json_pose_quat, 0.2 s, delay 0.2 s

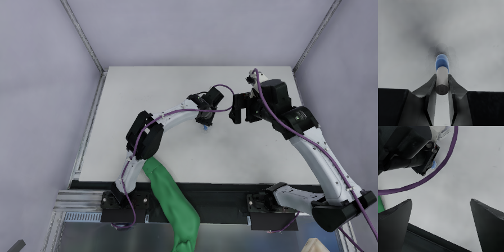R 273 -158 292, 69 37 -62, 34 -92 -17, 88. L 360 -38 63, 42 -19 -89, -40 -92 1, 16. Camera -164 13 945, 50 3 -87, 2 -100 -2
{"right": {"position": [0.273, -0.158, 0.292], "rotation": [0.150, -0.892, -0.124, -0.408], "gripper": 0.088}, "left": {"position": [0.360, -0.038, 0.063], "rotation": [0.054, 0.951, -0.199, 0.230], "gripper": 0.016}}

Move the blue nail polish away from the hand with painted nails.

{"left": {"position": [0.375, -0.049, 0.072], "rotation": [0.067, 0.936, -0.187, 0.290], "gripper": 0.035}}
